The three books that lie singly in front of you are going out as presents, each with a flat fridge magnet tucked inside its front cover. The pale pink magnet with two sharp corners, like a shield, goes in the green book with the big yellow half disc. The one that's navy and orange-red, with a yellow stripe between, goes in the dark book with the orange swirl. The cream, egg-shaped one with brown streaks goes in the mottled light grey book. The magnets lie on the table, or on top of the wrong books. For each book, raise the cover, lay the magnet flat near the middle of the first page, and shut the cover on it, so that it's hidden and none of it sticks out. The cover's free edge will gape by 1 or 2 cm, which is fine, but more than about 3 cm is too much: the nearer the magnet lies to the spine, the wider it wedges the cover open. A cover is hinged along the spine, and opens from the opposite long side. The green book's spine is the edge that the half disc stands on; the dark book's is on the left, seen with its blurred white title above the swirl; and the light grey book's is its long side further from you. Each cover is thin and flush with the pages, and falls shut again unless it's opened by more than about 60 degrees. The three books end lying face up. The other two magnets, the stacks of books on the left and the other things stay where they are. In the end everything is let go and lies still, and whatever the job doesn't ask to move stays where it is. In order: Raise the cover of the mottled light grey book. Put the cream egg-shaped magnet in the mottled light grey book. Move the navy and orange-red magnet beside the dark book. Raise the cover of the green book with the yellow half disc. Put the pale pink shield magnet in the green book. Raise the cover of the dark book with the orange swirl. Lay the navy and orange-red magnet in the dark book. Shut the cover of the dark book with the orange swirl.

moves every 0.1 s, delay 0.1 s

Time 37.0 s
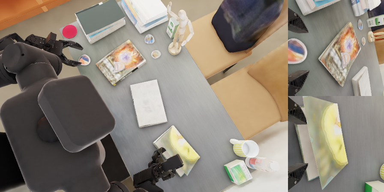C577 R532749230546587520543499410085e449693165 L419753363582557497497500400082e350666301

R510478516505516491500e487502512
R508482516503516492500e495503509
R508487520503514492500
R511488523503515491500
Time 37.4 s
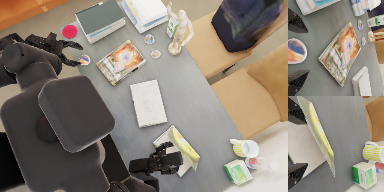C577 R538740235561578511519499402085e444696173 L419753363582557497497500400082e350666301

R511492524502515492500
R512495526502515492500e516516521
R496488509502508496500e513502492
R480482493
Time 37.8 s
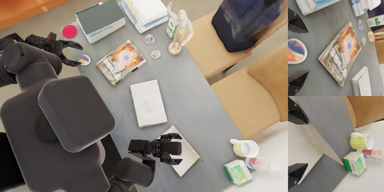C577 R542736242571570497496500400085e444699181 L419753363582557497497500400082e350666301

R475478479500499499495
R473479477499500500495
R482488487e495483477
R494497496e504494487
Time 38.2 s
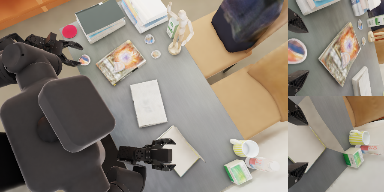C577 R533728235572570497496500400081e440693171 L419753363582557497497500400082e350666301

hold
hold
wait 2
R500502506501498500500e502501500
R499507523504495501500e505506505
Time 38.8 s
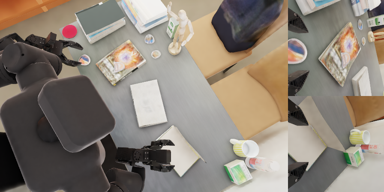C577 R532728235572570498497500400081e442692169 L419753363582557497497500400082e350666301

R497512546507491501500e511514514
R494515570510486501500e517521522
R488515592512480502500e524525529
R480511608512476501500e531527536
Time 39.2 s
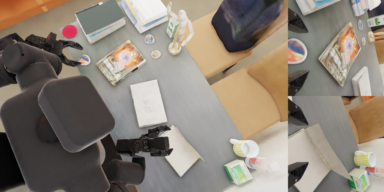C577 R530734257569571517513511402081e447698175 L419753363582557497497500400082e350666301

R470504620513472499500e536526541
R456498626512467497500e540523545
R444494622510465495500e543518547
R434493613508463493500e545513549
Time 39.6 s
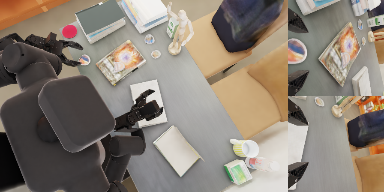C577 R515736306553564556553527419081e461707191 L419753363582557497497500400082e350666301

R427496597505463491500e546507548
R427502579502464488500e545501546
R432511560500466487500e542496542
R442519542497470486500e538493538
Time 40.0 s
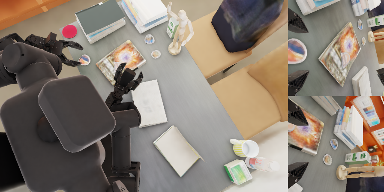C577 R484737343523555580589522460081e478710209 L419753363582557497497500400082e350666301

R456523527496474486500e533490533
R469523517496479488500e527490526
R482520509496485490500e520491519
R491512505498491493500e512494512
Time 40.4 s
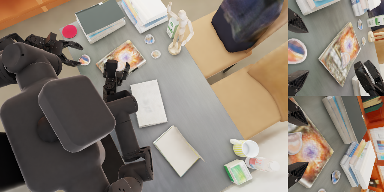C577 R467746353504557582600504492081e490707221 L419753363582557497497500400082e350666301

R497504502500497497500e505498505
hold
hold
hold
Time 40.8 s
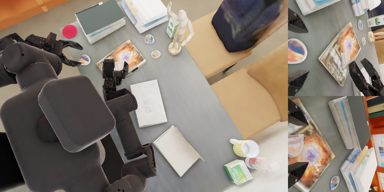C577 R466748354502557582600500497081e493705223 L419753363582557497497500400082e350666301

hold
R501515501
R501530502
R500531499
R498519499
R498511500
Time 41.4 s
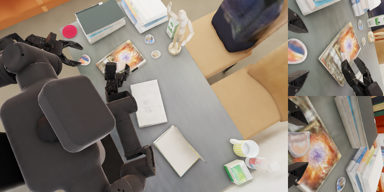C577 R467758354503557582600500497081e492706223 L419753363582557497497500400082e350666301

R497507501
R497505500e504498504
R498501501500500500461e505498503
R501500501500500499461
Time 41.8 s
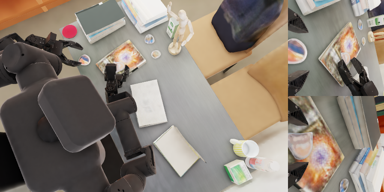C577 R466760354503557582600500497076e492706224 L419753363582557497497500400082e350666301

R500501500500500500470
R500502499499500500482
R500502499499500500482
R500502498499500500482
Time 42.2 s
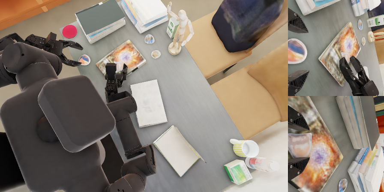C577 R466760355503557582600500497061e493705224 L419753363582557497497500400082e350666301

R500496498
R500490499
R501469501
R501450503
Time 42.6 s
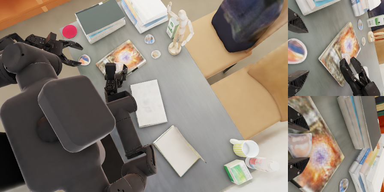C577 R466758353503559581600500497061e493705224 L419753363582557497497500400082e350666301

R501461505
R500484504
R499497501
R500497501e504498501
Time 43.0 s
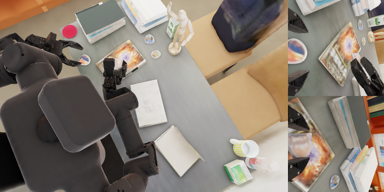C577 R466747354503558581600500497061e495704225 L419753363582557497497500400082e350666301

R500497501e504498501
R500497502
R499498501
R499498501
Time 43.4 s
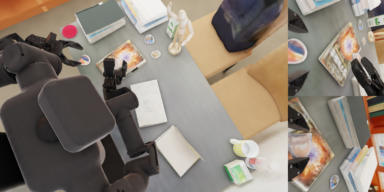C577 R466747354503558581600500497061e495704225 L419753363582557497497500400082e350666301

hold
R499498500501500501490e500500498
R501494500502501503490e496503493
R504491498503503507490e489507486
R510487495505505510490e483509478
R518486490506508512490e478511470
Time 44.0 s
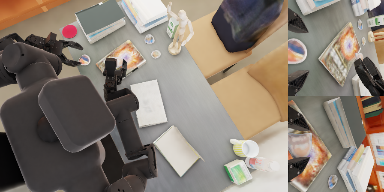C577 R467743354501555584600507495061e492706221 L419753363582557497497500400082e350666301

R527487484506510512490e472510464
R535490477507511511490e468509459
R544495467506513510490e464505454
R551502454504513508490e461501451
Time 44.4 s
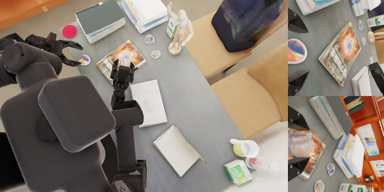C577 R479737348504546589596523483061e481709207 L419753363582557497497500400082e350666301

R554506443502513504490e459495448
R555511432500513501490e459489447
R550512424498512499490e460483447
R544513418495510496490e463477449
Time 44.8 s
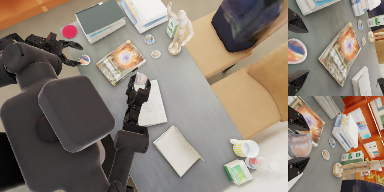C577 R500739325518543588591527468061e466707187 L419753363582557497497500400082e350666301

R536511417493506494490e466473452
R528508420491504493490e470470456
R521504425490502493490e475468460
R513500435490499493490e479468465
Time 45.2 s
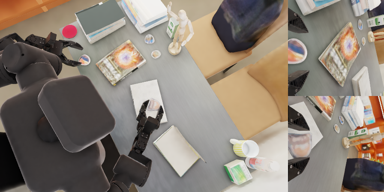C577 R515742293529549582590515459061e453696168 L419753363582557497497500400082e350666301

R509498445490498493490e484470471
R504497457492498495490e488474477
R501497469494498496490e492480483
R500499481496498498490e495488490
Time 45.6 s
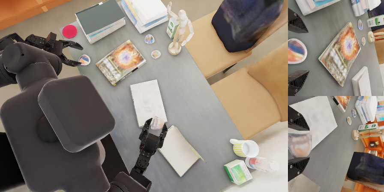C577 R518741272531556576592502461061e447686157 L419753363582557497497500400082e350666301

R500500492e498495496
R501500498
hold
hold
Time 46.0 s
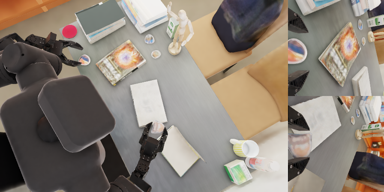C577 R518740269531558575592500462061e446683155 L419753363582557497497500400082e350666301

hold
R509504489
R518508477
R519511475
R518511475
R519512473
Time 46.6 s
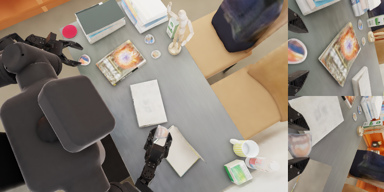C577 R524743262531557576593500463061e447681153 L419753363582557497497500400082e350666301

R518511475
R518511475
R519511473
R517511475
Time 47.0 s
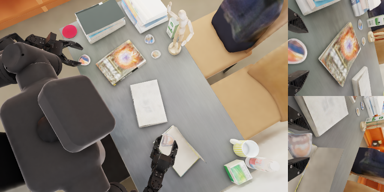C577 R531747253530557576593500463061e448680152 L419753363582557497497500400082e350666301

R517510475
R519511473
R519510476
R511516488
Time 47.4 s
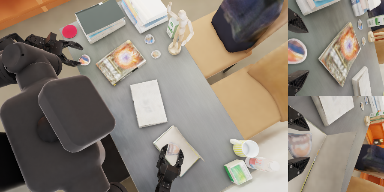C577 R537750244530558576593501463061e450679150 L419753363582557497497500400082e350666301

R505523498
R501517501
R501509502
R502508501
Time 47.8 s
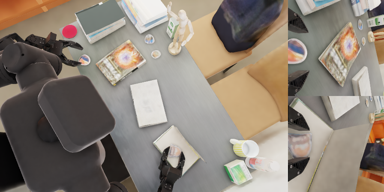C577 R540757241530558575593500462061e452682151 L419753363582557497497500400082e350666301

R501506500500500500515
R501502500500500500515
R500500500500500500512
R500500500500500500505
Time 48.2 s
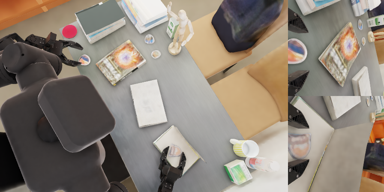C577 R540759242531558576593500462072e453683152 L419753363582557497497500400082e350666301

hold
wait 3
R498483498
R496466497
R498474498
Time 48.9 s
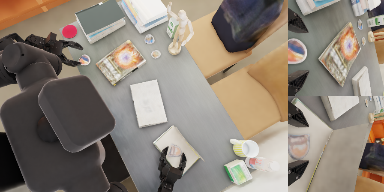C577 R540754241531558576593500462074e452682151 L419753363582557497497500400082e350666301

R499492499
hold
hold
hold
R504491501496503496511
